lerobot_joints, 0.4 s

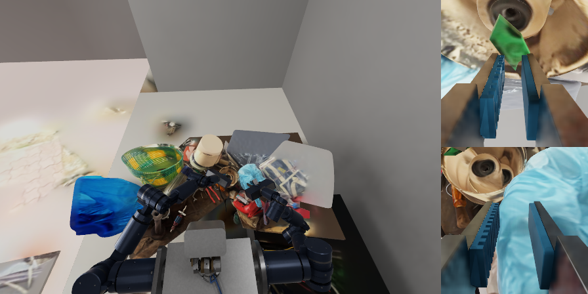R joints 134 -79 45 123 21 -102 -144, 453 -245 227, 65 30 -70, 42 -91 0, 19. L joints -25 121 75 -54 -9 -14 12, 562 -100 149, 53 -42 -74, 62 78 0, 11. Camera -41 -35 1249, 62 -3 -79, -5 -100 0
{"right_j1.pos": 134.2, "right_j2.pos": -78.7, "right_j3.pos": 44.8, "right_j4.pos": 123.2, "right_j5.pos": 21.3, "right_j6.pos": -102.4, "right_j7.pos": -144.0, "right_grip.pos": 20, "left_j1.pos": -24.7, "left_j2.pos": 121.4, "left_j3.pos": 75.4, "left_j4.pos": -54.1, "left_j5.pos": -8.8, "left_j6.pos": -14.5, "left_j7.pos": 12.5, "left_grip.pos": 12}

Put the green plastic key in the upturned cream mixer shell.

{"right_j1.pos": 134.2, "right_j2.pos": -78.9, "right_j3.pos": 44.5, "right_j4.pos": 123.0, "right_j5.pos": 21.3, "right_j6.pos": -102.4, "right_j7.pos": -144.0, "right_grip.pos": 20, "left_j1.pos": -11.3, "left_j2.pos": 122.9, "left_j3.pos": 81.3, "left_j4.pos": -41.2, "left_j5.pos": -5.3, "left_j6.pos": -15.8, "left_j7.pos": 10.3, "left_grip.pos": 6}
